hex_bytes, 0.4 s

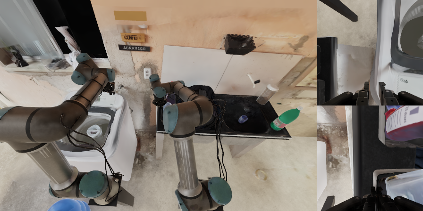R 39 943 731, 20 97 -14, 98 -21 -3, 4. L -336 744 711, 31 95 0, -95 31 2, 20. Camera 1078, 1 78 62, 100 -2 0

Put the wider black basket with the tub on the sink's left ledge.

8217E28F8800800800FFF800800800800800800C5B
